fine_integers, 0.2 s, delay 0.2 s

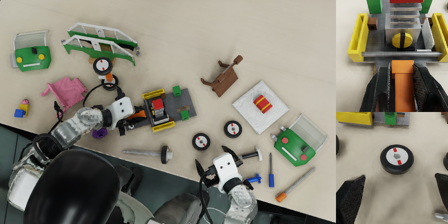R 241 -179 34, 58 64 -50, 75 -67 1, 79. L 286 42 28, 54 -68 -50, -78 -62 -1, 22. Camera 55 -128 928, 28 11 -95, 36 -93 0
24126,-17940,3386,-22104,-9987,-12781,7898,28641,4184,2756,21576,-10536,12552,2205

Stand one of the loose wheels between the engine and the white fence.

25725,-15998,2032,-22254,-9783,-12786,7552,28655,4186,2758,21579,-10529,12559,0
